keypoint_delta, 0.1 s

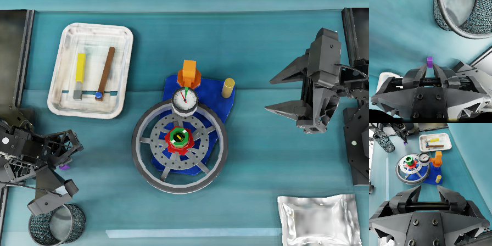R 170 595 232, -73 67 16, 22 0 98, 51. L -295 747 125, 0 100 0, -86 0 -51, 15. Camera 775, -1 96 28, 100 1 0

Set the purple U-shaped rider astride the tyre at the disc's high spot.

R500500500499500496501500504 L506468499517501506491500491
